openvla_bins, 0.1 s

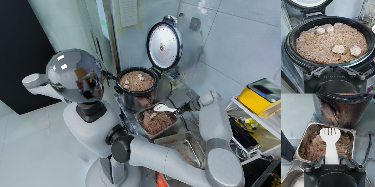R 240 127 876, -36 32 88, 71 -51 48, 34. L -205 -127 1127, 79 33 52, 14 72 -68, 0. Camera 1019, 0 -69 -73

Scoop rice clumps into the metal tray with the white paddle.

125 121 120 140 125 139 0 128 128 128 128 128 128 0
